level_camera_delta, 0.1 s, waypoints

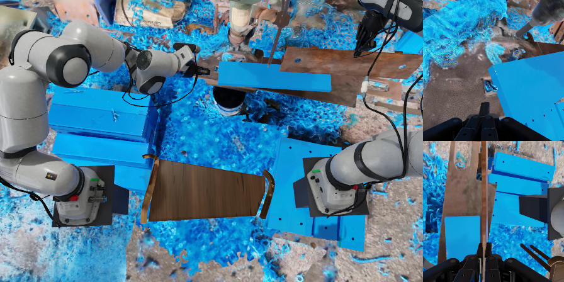R 521 905 595, -2 96 -28, -6 -28 -96, 6. L -19 1131 644, 62 73 29, 77 -49 -41, 0. Camera 1163, 0 96 28, 100 0 0

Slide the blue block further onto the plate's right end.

R500500500501500500494 L512503511502503497500
